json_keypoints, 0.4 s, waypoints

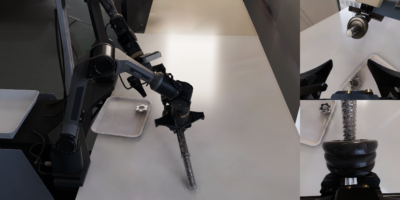R 339 -137 85, -1 45 -89, 97 21 9, 22. L 243 46 135, 51 -51 -69, -74 -67 -6, 99. Camera 327 -1155 841, -7 84 -53, 100 8 0
{"right": {"points": [340.9, -190.5, 192.3, 318.9, -141.3, 83.0, 359.9, -132.3, 86.9]}, "left": {"points": [180.9, 106.2, 217.8, 198.7, 5.4, 131.3, 286.5, 85.6, 137.9]}}

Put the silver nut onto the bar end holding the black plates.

{"right": {"points": [341.0, -190.4, 197.3, 331.6, -136.8, 89.8, 351.0, -132.6, 92.1]}, "left": {"points": [167.0, 89.9, 227.0, 196.9, 28.8, 120.7, 245.9, 88.8, 128.5]}}
